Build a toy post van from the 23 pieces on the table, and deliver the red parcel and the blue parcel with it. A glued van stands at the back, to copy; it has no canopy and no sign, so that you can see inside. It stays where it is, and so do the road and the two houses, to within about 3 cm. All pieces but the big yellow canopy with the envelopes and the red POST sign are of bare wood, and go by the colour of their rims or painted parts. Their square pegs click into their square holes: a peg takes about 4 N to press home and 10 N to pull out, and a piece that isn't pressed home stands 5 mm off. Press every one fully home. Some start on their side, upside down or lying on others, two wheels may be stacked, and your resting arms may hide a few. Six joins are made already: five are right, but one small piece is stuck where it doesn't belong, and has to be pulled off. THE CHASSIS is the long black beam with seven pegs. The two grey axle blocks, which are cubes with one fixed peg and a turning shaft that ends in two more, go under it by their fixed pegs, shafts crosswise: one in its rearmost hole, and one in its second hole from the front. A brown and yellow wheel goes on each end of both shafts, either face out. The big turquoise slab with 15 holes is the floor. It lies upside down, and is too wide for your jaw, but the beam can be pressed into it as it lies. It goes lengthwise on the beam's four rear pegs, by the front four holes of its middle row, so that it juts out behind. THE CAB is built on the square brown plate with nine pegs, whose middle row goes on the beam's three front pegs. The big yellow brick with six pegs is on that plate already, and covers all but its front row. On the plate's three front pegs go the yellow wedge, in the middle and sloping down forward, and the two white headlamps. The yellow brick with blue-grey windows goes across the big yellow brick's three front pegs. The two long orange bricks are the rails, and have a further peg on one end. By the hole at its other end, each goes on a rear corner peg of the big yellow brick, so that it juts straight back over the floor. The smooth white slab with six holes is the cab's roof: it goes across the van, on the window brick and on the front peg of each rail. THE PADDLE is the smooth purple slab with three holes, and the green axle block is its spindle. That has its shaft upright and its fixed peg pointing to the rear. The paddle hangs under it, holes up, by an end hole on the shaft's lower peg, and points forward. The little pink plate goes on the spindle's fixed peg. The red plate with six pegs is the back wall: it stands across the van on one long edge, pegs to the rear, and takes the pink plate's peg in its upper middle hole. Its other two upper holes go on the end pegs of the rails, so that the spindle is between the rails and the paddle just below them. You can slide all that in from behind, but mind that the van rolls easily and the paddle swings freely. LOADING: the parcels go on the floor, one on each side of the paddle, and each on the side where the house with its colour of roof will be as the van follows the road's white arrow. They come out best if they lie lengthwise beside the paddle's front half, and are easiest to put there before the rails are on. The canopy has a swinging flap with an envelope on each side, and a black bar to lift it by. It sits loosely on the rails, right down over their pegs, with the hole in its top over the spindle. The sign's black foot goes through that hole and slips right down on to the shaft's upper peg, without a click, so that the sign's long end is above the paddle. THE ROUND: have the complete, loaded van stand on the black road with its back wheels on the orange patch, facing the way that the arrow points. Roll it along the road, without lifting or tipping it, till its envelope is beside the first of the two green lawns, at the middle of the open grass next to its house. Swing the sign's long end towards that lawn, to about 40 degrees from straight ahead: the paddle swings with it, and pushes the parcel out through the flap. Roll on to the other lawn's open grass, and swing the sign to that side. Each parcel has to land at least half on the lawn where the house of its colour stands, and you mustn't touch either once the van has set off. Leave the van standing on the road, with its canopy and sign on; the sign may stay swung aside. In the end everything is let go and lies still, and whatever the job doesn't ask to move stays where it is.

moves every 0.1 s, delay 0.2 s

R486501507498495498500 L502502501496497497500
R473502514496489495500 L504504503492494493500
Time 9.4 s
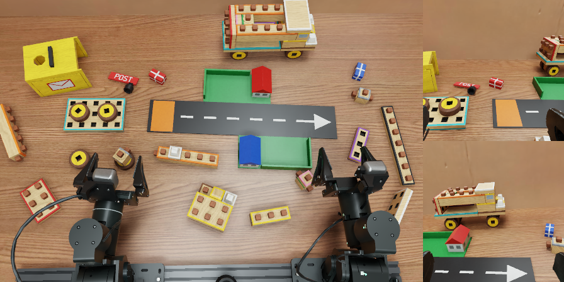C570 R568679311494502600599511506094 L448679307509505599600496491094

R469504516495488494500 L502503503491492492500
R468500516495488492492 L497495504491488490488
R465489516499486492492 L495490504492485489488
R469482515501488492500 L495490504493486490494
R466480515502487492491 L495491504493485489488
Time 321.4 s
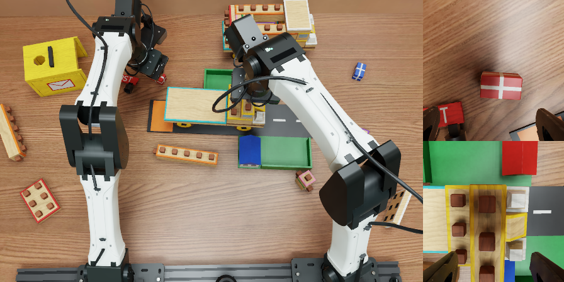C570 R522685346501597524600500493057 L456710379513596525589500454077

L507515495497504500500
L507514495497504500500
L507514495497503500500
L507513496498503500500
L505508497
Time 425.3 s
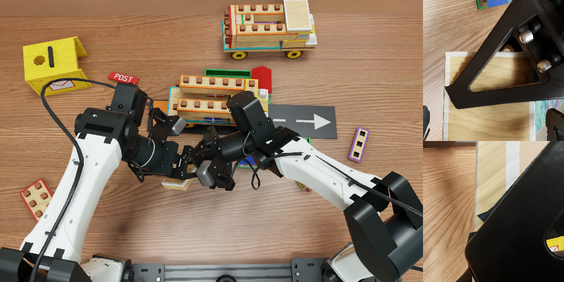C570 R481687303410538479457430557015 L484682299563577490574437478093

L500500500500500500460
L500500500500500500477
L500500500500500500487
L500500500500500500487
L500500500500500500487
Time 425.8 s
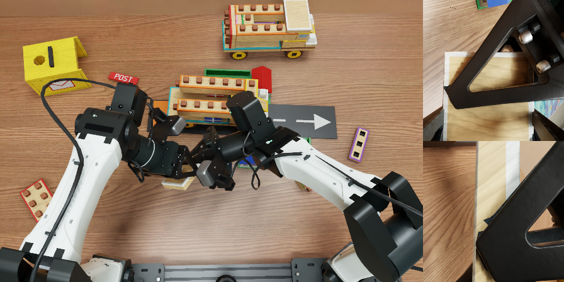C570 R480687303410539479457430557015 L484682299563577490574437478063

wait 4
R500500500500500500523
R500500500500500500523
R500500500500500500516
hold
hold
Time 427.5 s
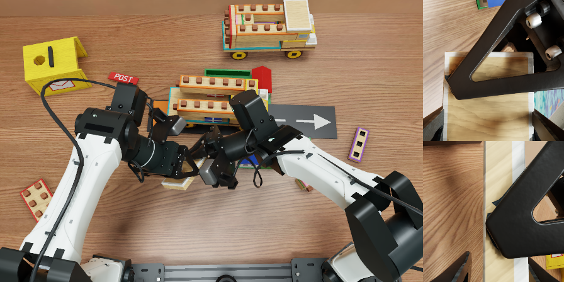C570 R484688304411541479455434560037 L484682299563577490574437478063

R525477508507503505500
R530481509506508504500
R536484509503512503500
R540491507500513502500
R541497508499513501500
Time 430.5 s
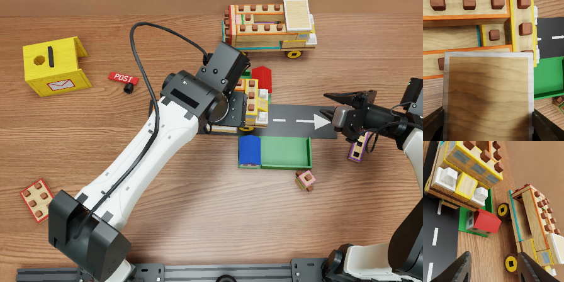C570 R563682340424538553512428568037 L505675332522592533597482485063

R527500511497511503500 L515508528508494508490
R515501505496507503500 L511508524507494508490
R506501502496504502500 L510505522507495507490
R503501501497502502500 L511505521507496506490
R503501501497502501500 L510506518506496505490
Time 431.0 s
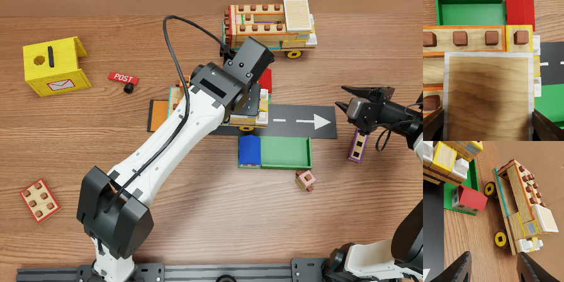C570 R572682344430537561520428566037 L512679341513590541599491489063

R503501500497502501500 L508505516506496504490
R502501500497502501500 L508503515505497504490
R502502499498501502500 L507502513505497504490
L507502513505498504490
L507503512504498504490
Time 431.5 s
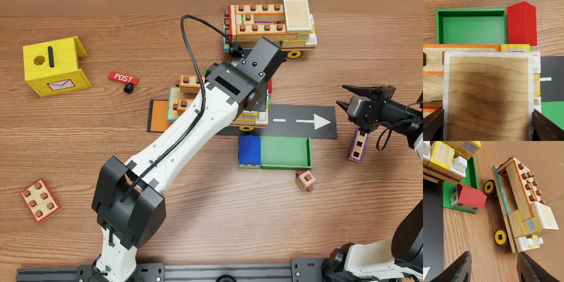C570 R572682345431538562521429567037 L515682345508589545599495491063

L507503512504498503490
L506502510504498503490
L504501507503498502490
L504499507503499502490
L504498507503499502490
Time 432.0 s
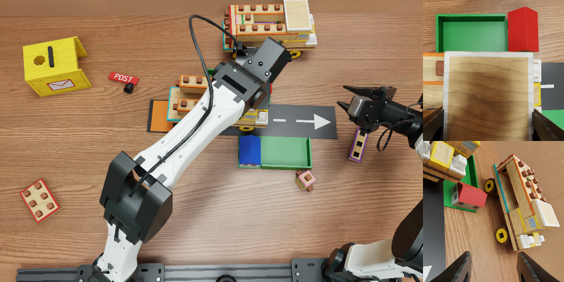C570 R573682345431538562522430568037 L516684347506588546600498492063

L504498507503499502490
L504500506503499502490
L502501503
L501500502
L500499502
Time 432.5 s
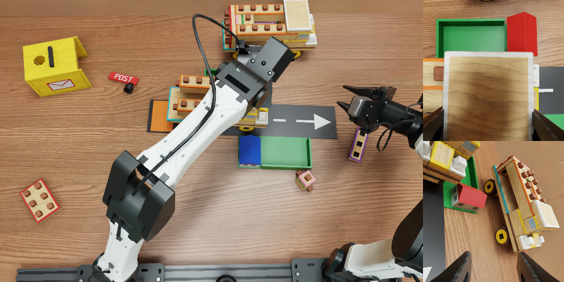C570 R573682345431537562522430567037 L517684348504587548600499493063

L500499502
hold
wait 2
L502502499
L504504498
L503505497
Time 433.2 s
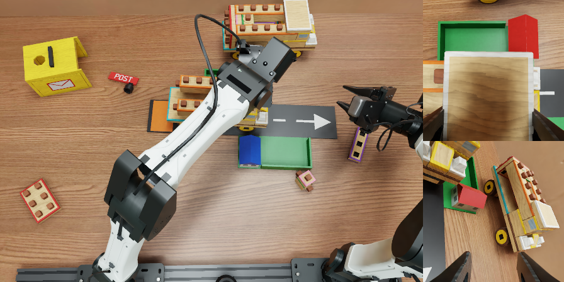C570 R572682345431537562522430567037 L517683349504587550600499493063

L502506497
L500506497
L498507498
L498507497
L498507497
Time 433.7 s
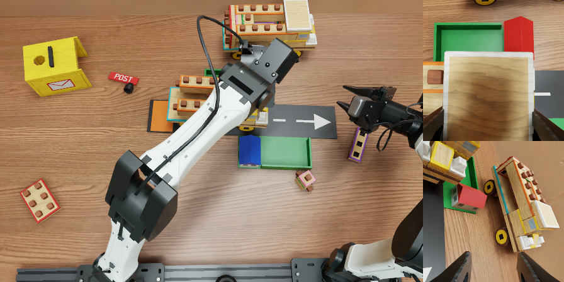C570 R573682345431537562522430567037 L518683349505586550600498493063

L497508497
L497508497
L497508496
L498507497
L498505497
L499502499
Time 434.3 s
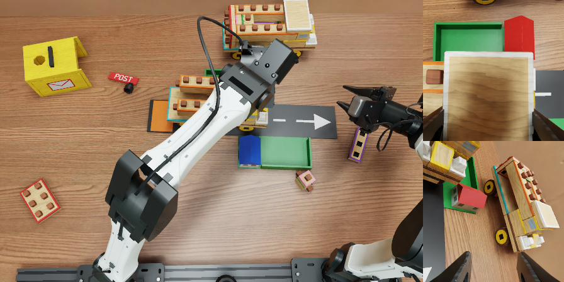C570 R573682345431537562522430567037 L518685348504587550600499493063

hold
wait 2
L500500499
L499502499
L499502499
L500501499
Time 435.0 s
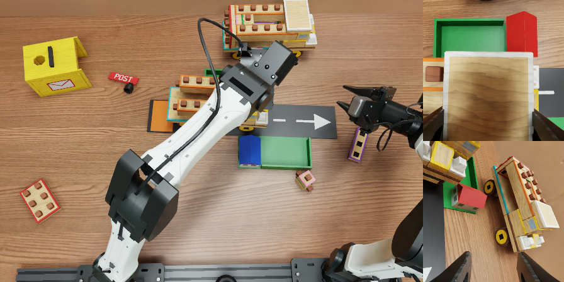C570 R573682345431537562522430567037 L518686348503587549600500493063

L500500500
hold
L499501499499501500490
L499503498
L499506497498501500490
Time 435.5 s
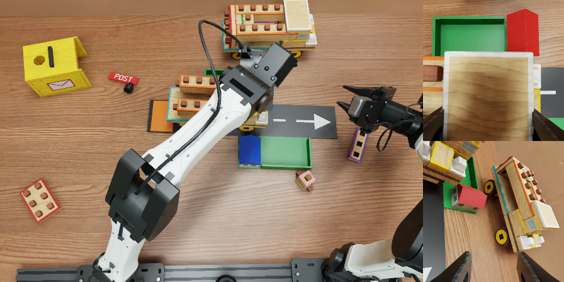C570 R573682345431537562522430567037 L518687348503587549600500493063

L499508496497501501490
L499506496497501501490
L499506496
L499506497
L499506496
L499506496
L499506496
L499506497
L499506497
L500505497
L500505498
L500505498
L499504499
L499504499
L500504499
L500504499
L500504499
L500504499
L500503499
L500503499
L500503498
L501503498
L500503499
L500503499
L500503499
L495547483487502506490
L489591468475504513490
L484629454463505519490
L479664439451507524490
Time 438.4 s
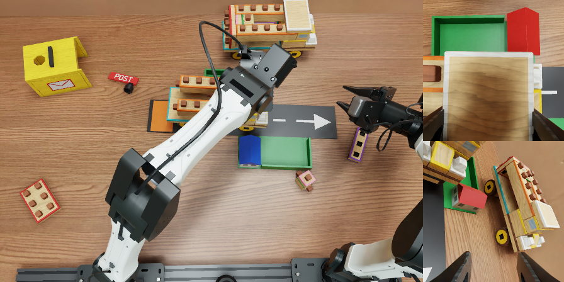C570 R572682345431537562522430568037 L518688348503587549600500493063

L478657439453507523490
L477655440456506521490
L481613455471504513490
L486571471486502506490
L490531486498500501490
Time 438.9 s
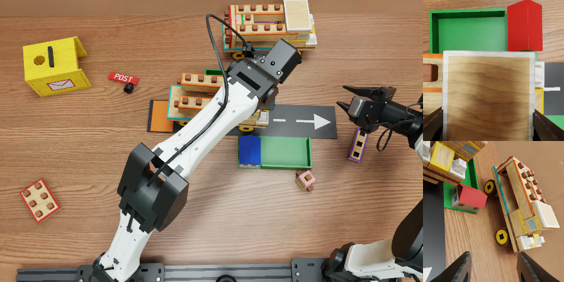C570 R572682345431537562522430568037 L519689348500590544600503492063

L498490504508498496490
L499494504506499499490
L499499503503499500490
L498501502
L499501502
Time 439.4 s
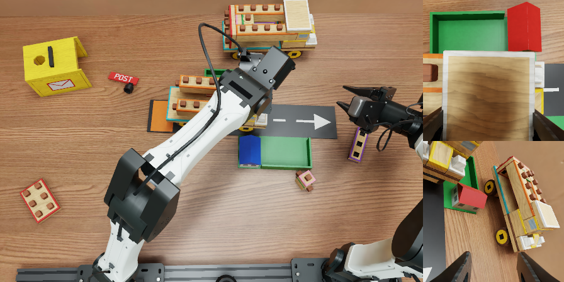C570 R572682345431537562522430568037 L517689347504588548600500492063

L499501502
L499501502
L499501502
L499501502
L499501502
L499501502
L499501502
L499501502
L499501502
R515500498500505500500 L499501502502498501528
R530500496500509500500 L499501502502498501528
R536499495500511500500 L499497504503498500518
R538497495501511499500 L501488505505498499500
R538497494501511499500 L501485505505498498500
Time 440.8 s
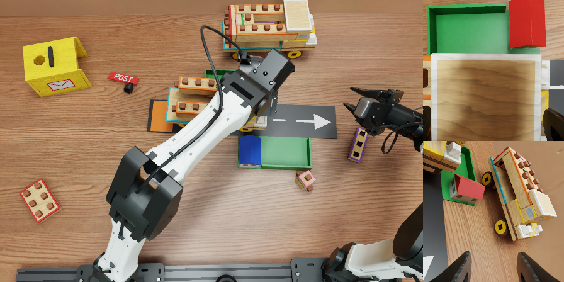C570 R581682344436537567528430566037 L517692347503589546600502491089

R537497494501511499500 L501484504505498499500
R522497497501507499500 L501479502505498498500
R509497499 L501474500505498498500
R502497501 L501464495505498498500
R501497501 L503454493506498497500
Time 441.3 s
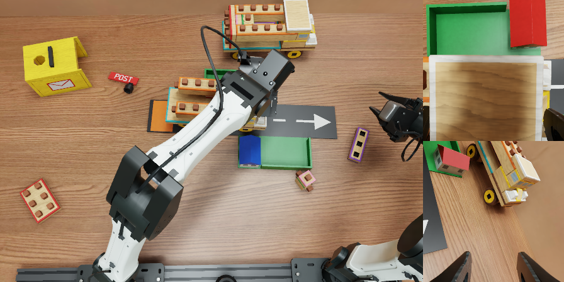C570 R593683341445537574536430562037 L517693346502589545600503491089

R500497501 L510448494508502495500
R500497501 L514445497510505493500
R500497501 L520443490509512493500
R500497501 L526440481507518493500
R500497500 L534440475507521492500
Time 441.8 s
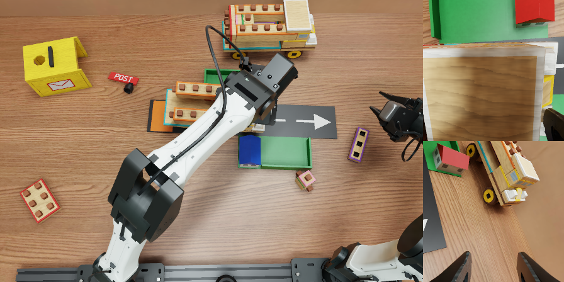C570 R593683342445537575536430562037 L516692339498593538599507486089

R500497500 L539442474507522491500
R500497500 L535446481508518491500
R500497500 L536450481508518490493
R500497500 L536455480508517491493
R500497500 L534458480508516491500
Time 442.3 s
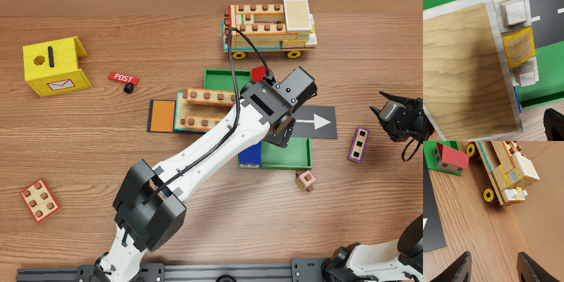C570 R593683342445538575536430562037 L526689326505596529592507462087

R500498500 L536464480508516491492
L536470481507516492492
L534474484507515493500
L535482486506515493492
L536491488505516493493
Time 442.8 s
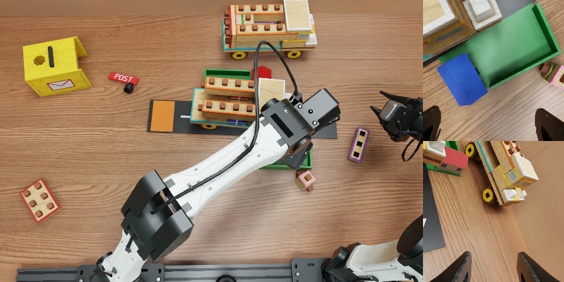C570 R593682342445537575536430561037 L536689313512597523582504443076

L536495489505516494500
L533501489505516494492
L532506490505515495492
L528509492504514496500
L521503497504511496500
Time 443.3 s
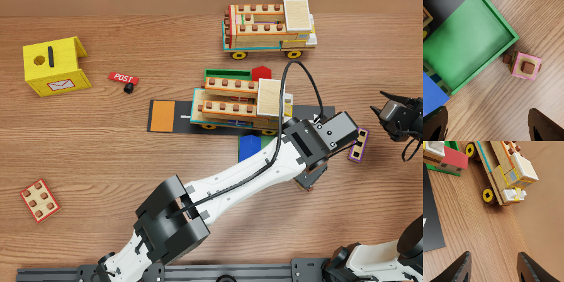C570 R593682342445537575536430561037 L547697305517597516569500427061

L517500500505509495500
L516496503505508494500
L516496504505507495500
L516496504505506495500
L515495504506506495500
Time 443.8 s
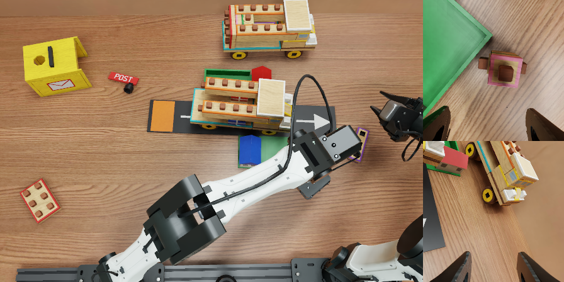C570 R593682342445537575536430561037 L550706301517598511560498420061

L515491505506505495500
L514489505506504495500
L515489506507504494500
L516488507507504494500
L514488507506503494500
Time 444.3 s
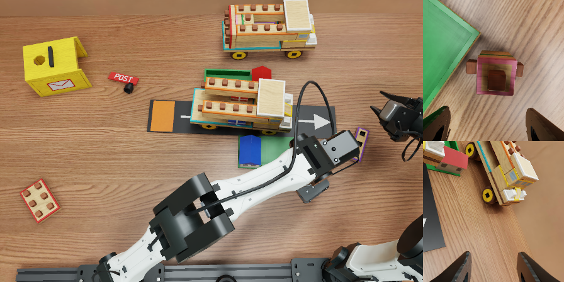C570 R593682342445537575536430561037 L552711300517598508555497417061

L514486507506502494500
L513483508507501494500
L512482508507501494500
L512481509507501494500
L512481509507501494500
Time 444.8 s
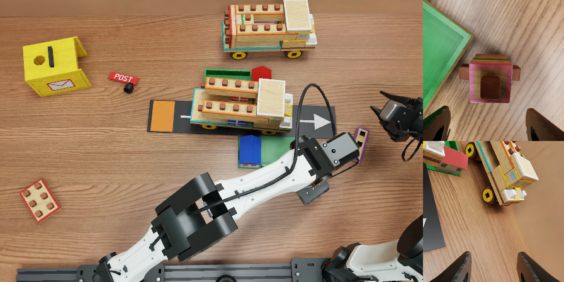C570 R593682342445537575536430561037 L552713299517598507553497416061

L513480509507501494500
L510481508506500495500
L509482507506500495500
L507482508505500496500
L505483506504500497500
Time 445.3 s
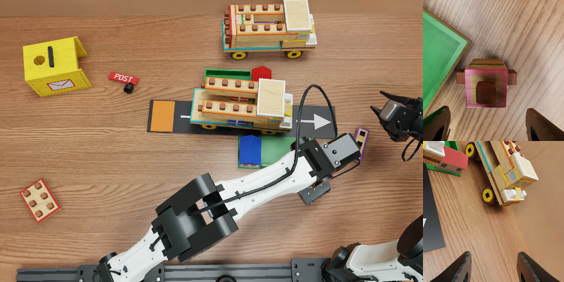C570 R593682342445537575536430561037 L554712300519598509552497415061

L504485505503500497500
L501489502
L500492501
L500495500
hold
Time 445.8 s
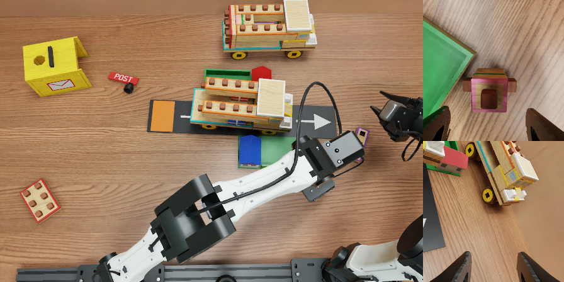C570 R593682342445537575536430561037 L556709301522597512552499415061

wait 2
L500507500
L500513499
L500514499500501501500
L498519498
L497523498499501503500
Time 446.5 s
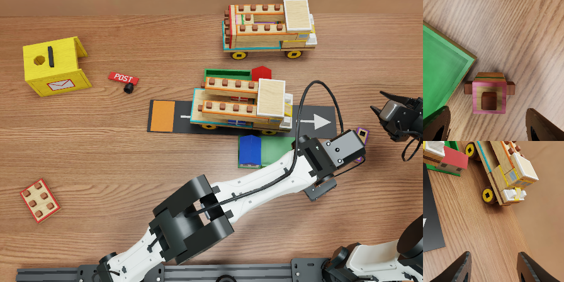C570 R593682342445537575536430561037 L557708302525596514552499415061

L497526498498500503500
L495530496498500505500
L493529496497500505500
L494532496497500506500
L495534497497500506500
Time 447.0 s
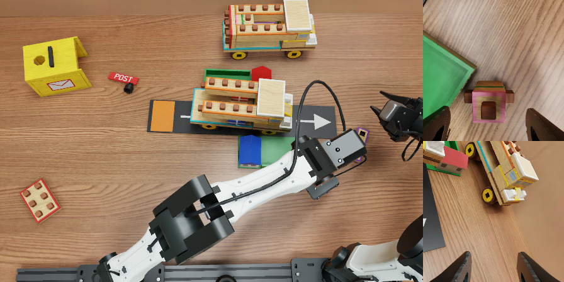C570 R593682342445537575536430561037 L559708303527595515552499414061

L496535497497500506500
L495535497497500506500
L494533497497500506500
L494531496497500506500
L493531496497500506500
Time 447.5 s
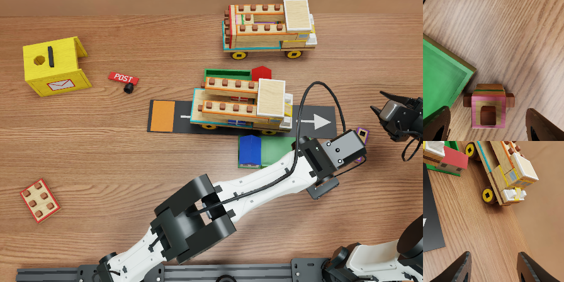C570 R593682342445537575536430561037 L559709303528595515552499414061

L493531496497500506500
L493528496497500506500
L495518497498500504500
L498507498
hold
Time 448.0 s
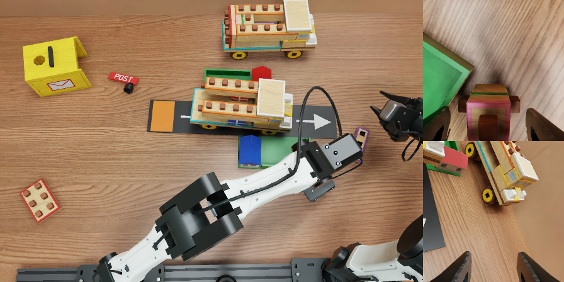C570 R593682342445537575536430561037 L557716302522597513552499414061

hold
L500498500
L500498500
L500498500
L501497501
L501497501
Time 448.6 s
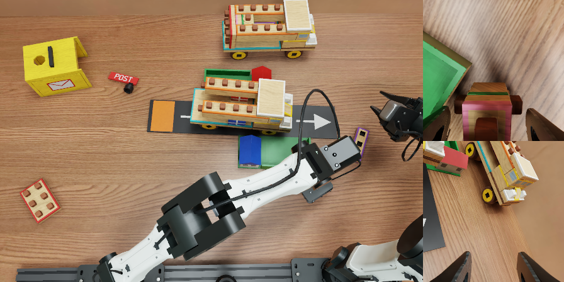C570 R593682342445537575536430561037 L557717302522597513551499414061

L501497501
L501497501
L501497501
L500497502
L500497504
L500497504500499499460
L500497504500499499460
L501497503500500499477
L501497503500500499487
L501497503500500499487
L501497502500500499487
